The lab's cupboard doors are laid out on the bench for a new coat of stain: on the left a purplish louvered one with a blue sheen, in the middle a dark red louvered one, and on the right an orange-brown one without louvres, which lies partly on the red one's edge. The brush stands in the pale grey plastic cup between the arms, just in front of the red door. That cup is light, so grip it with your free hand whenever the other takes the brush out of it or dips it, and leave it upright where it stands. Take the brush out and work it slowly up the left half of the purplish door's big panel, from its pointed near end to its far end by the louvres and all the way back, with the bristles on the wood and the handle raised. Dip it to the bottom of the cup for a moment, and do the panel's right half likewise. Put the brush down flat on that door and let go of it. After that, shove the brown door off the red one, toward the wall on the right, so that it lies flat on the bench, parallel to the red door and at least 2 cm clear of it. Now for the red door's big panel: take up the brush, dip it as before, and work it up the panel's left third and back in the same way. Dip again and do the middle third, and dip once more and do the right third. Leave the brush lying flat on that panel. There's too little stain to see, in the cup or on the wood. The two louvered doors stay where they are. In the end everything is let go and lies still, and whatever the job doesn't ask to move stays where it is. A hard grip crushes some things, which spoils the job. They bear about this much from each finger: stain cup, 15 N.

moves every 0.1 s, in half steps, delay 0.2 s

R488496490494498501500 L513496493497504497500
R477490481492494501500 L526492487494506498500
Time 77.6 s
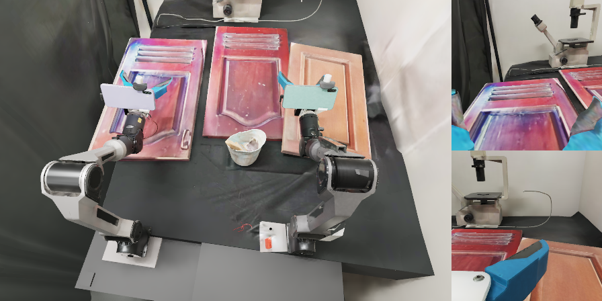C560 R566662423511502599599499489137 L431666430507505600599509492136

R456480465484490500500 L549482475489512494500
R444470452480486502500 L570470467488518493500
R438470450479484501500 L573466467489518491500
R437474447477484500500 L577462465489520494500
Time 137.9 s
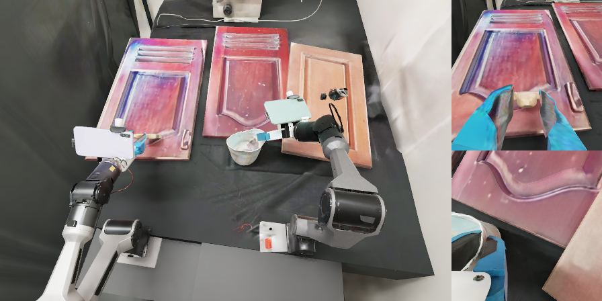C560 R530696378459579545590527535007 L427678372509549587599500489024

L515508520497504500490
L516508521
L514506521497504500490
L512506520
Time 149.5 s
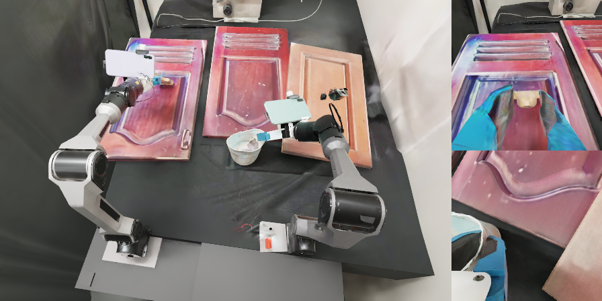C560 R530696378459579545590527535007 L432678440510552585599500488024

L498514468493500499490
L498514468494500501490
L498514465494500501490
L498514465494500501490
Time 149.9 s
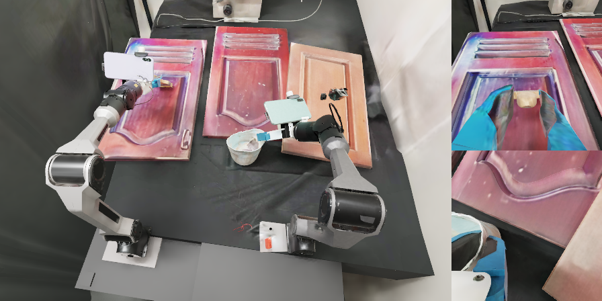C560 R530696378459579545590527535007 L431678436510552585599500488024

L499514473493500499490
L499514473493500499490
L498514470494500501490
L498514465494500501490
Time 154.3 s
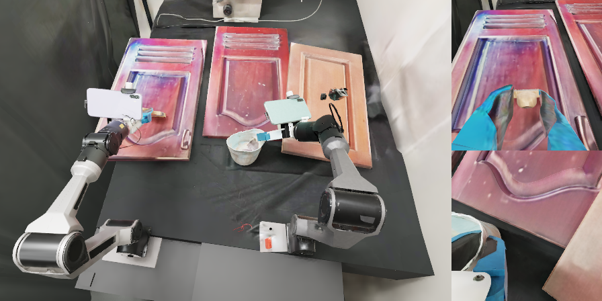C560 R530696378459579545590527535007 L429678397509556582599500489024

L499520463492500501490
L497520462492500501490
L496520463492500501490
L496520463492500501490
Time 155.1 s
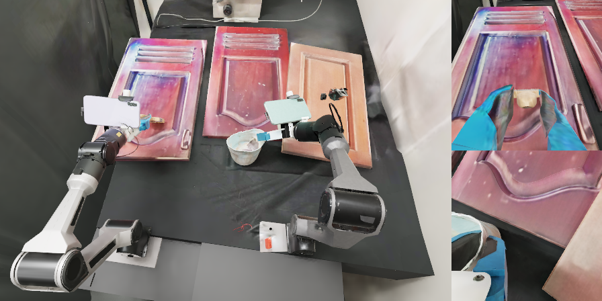C560 R530696378459579545590527535007 L428678390509557582599501489024

L499520463490500500490
L497520462490500500490
L497520462492500501490
L497520462492500501490
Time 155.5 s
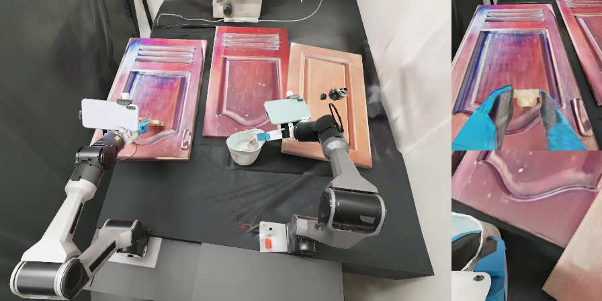C560 R530696378459579545590527535007 L428678387509557581599500489024

L500520469492500501490
L498522468490500500490
L496520466490500500490
L497522462492500501490
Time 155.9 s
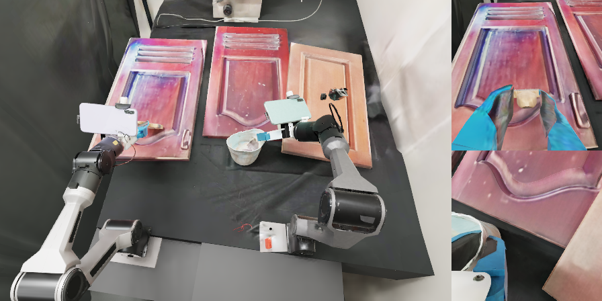C560 R530696378459579545590527535007 L427678383509558581599500489024

L499522463492500501490
L499522463490500500490
L497522462490498500490
L497522462489500501490
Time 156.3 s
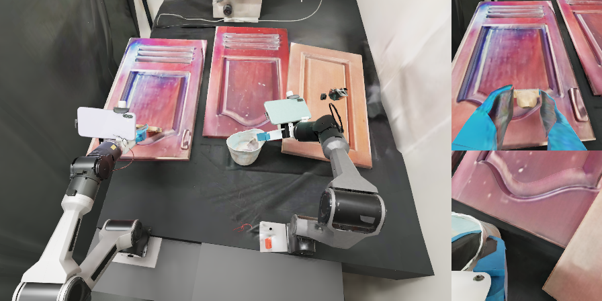C560 R530696378459579545590527535007 L427678379509558581599500489024

L498522468490498500490
L498522468490500502490
L498522465490500502490
L497524462490500502490
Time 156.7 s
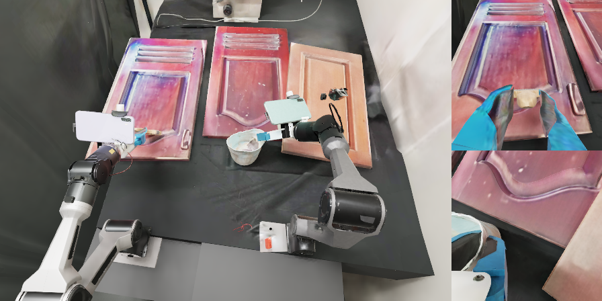C560 R530696378459579545590527535007 L427678376509558581599500490024

L497524462489500501490
L497522462489500501490
L497524462489500501490
L496524461492500501490
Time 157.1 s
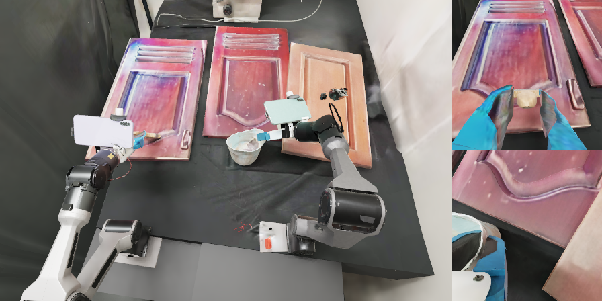C560 R530696378459579545590527535007 L426678372508559580599500490024

L496524466492500501490
L499516473492500501490
L501506480490500500490
L500500484490500500490
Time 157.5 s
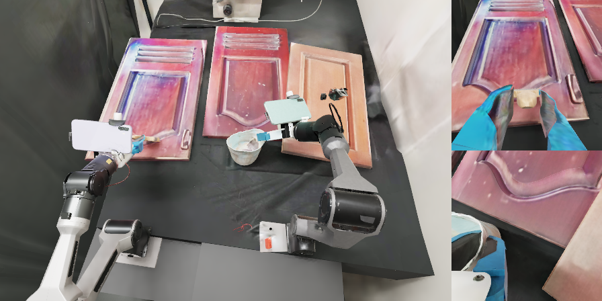C560 R530696378459579545590527535007 L426678369508559580599500489024

L499492486492500501490
L498484490
L499486494
L500492497
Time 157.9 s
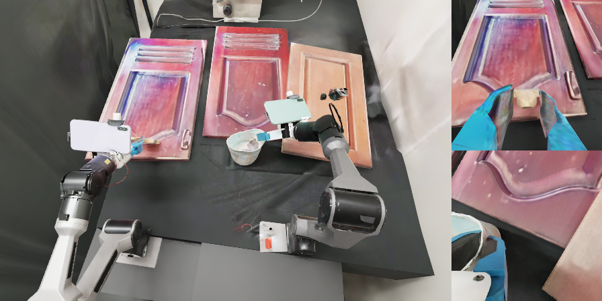C560 R530696378459579545590527535007 L426676367508561579599500489024

L497498497
L497500497
hold
hold
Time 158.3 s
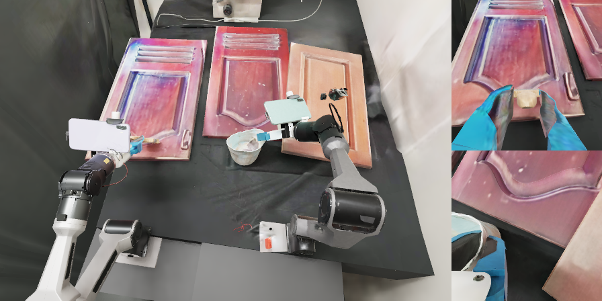C560 R530696378459579545590527535007 L426675367508561579599500490024

hold
hold
hold
hold
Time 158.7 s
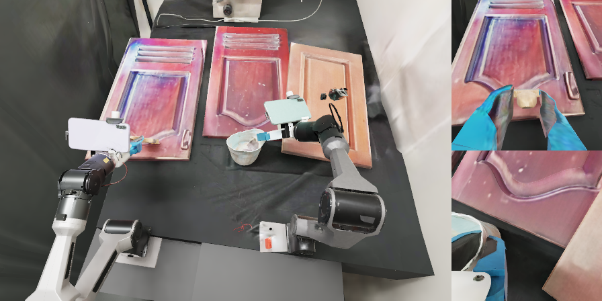C560 R530696378459579545590527535007 L426675367508562578599500490024

hold
hold
L502490501500500500505
L500480503
R500500500499500502512 L498466524503498500500
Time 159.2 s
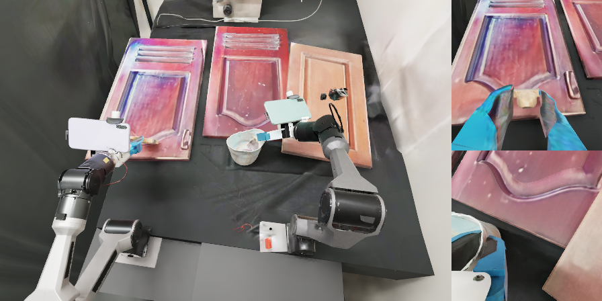C560 R530696378459579545590527535007 L426675367508562578599500490024

R500500500500500500512 L496458543506494499500
R502496501500500500518 L496464566507490498500
R503490503500502503512 L493468582510488498500
R502486504500502503506 L492472589510488498500
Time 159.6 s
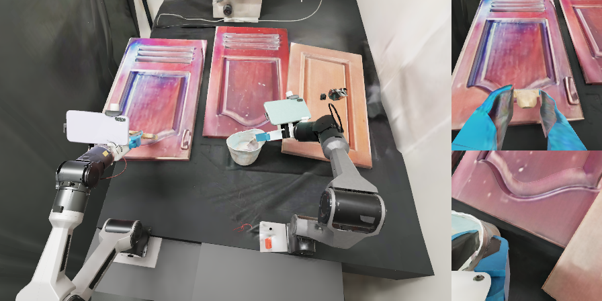C560 R530697378459579545590526536024 L426670372506562578600500492024

R507472508 L494474593510488498500
R510456510 L496476594508488499500
R513446513 L495480596508486499500
R510456510 L497480567508490499500
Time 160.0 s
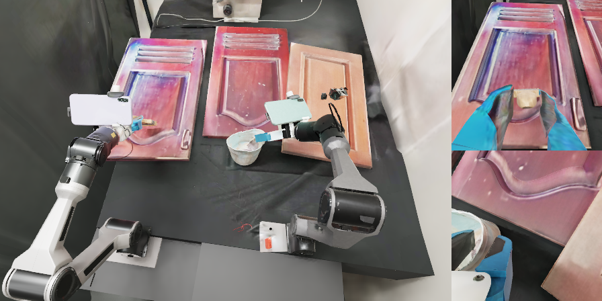C560 R531695377459580544589527536030 L424669386501561579600500499024

R512450510 L497482567508492499500
R514442511 L497484574507492498500
R516430513 L495484589507490498500
R511444512 L496486566506492499500
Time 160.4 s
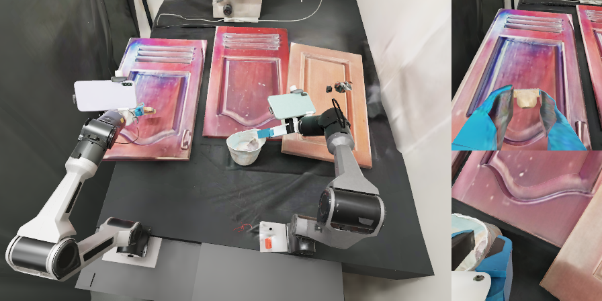C560 R533689378458580544589527536030 L423668398496560580600499506024

R514450514504506495506 L494486567506492499500
R517452517503508490506 L495486573506490499500
R522446523504510488500 L496488587506490499500
R515456517505508491500 L497490562506492499500
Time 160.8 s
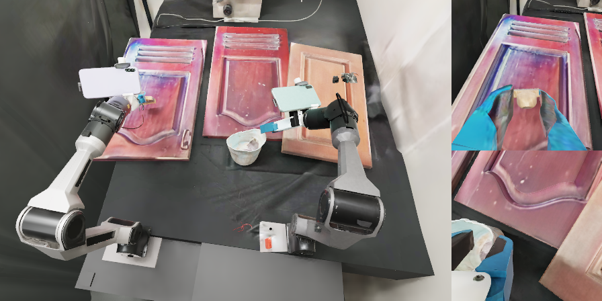C560 R535683380461581544590525535035 L422667410491559580599499511024

R518460525505512484512 L499504558503494500500
R525460533506516474512 L500516564502494501500
R524462534508516478506 L501514552
R535462546510520472514 L506532531500494500500
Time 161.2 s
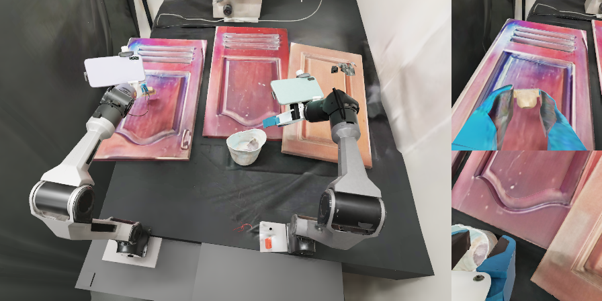C560 R538679382471584545594515532047 L422669421487559580599499517024

R541464554511524468513 L511546512497494500500
R554478567512526463513 L518550491497490500500
R566494574513528462508 L521558471497488500500
R550498559511520473500 L512544469497490500500
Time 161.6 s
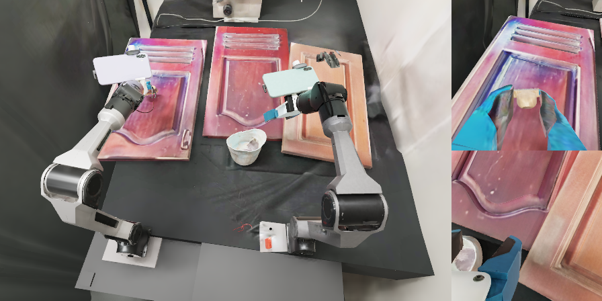C560 R544675388492587549597497523063 L423676425484560579598499520024

R550504559510520475509 L505538468497488503500
R551508561511518473508 L504548460494484501500
R547508563512516476500 L504552457494482501500
R549514563510516475511 L504558454493482499500
